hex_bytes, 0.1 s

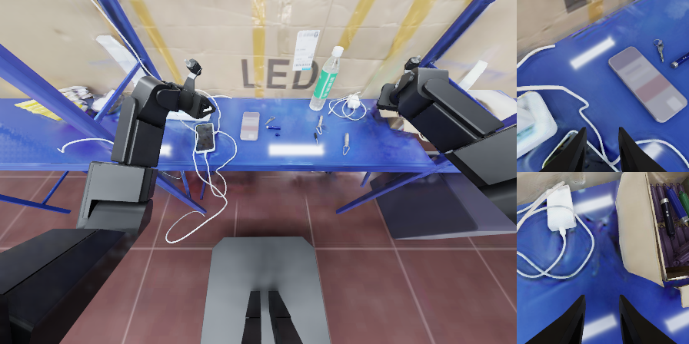R 456 342 463, 28 80 54, 93 -8 -36, 30. L -168 328 439, 46 67 58, 79 0 -62, 28. Base. Camera 446, 0 87 49, 100 0 0

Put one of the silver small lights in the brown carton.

7F97F67BC7F9828838B27800800800800800800B74800800800
